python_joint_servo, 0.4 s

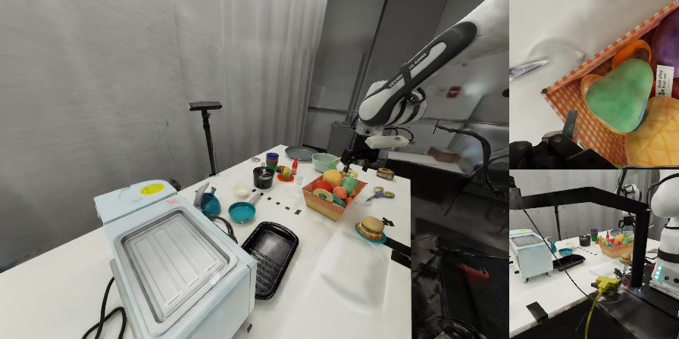R joints -12 21 -19 -124 12 144 3, 483 -291 165, 0 0 -100, 66 75 0, 88. Camera 422 469 500, 56 -69 -47, -77 -64 2
arm.servo_j([-0.205, 0.366, -0.335, -2.163, 0.202, 2.506, 0.047])
arm.gripper.move(0.088)

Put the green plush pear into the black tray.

arm.servo_j([-0.227, 0.440, -0.306, -2.159, 0.242, 2.571, 0.013])
